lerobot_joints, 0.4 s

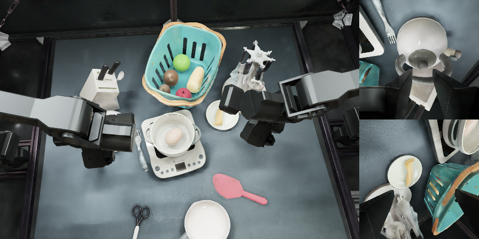R joints 6 81 55 -38 24 -76, 59 -142 128, 39 42 -82, 19 83 52, 85. L joints -13 91 70 -74 -25 79, 36 206 129, 43 2 -90, -3 100 0, 28. Camera -251 23 823, 39 -2 -92, -7 -100 -1
{"right_j1.pos": 5.8, "right_j2.pos": 81.0, "right_j3.pos": 55.4, "right_j4.pos": -37.7, "right_j5.pos": 24.0, "right_j6.pos": -76.1, "right_grip.pos": 99, "left_j1.pos": -13.2, "left_j2.pos": 91.3, "left_j3.pos": 70.2, "left_j4.pos": -73.8, "left_j5.pos": -25.1, "left_j6.pos": 78.7, "left_grip.pos": 33}

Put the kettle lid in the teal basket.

{"right_j1.pos": 5.8, "right_j2.pos": 81.0, "right_j3.pos": 55.4, "right_j4.pos": -37.7, "right_j5.pos": 24.0, "right_j6.pos": -76.1, "right_grip.pos": 100, "left_j1.pos": -11.0, "left_j2.pos": 92.7, "left_j3.pos": 65.5, "left_j4.pos": -68.0, "left_j5.pos": -25.6, "left_j6.pos": 77.9, "left_grip.pos": 33}
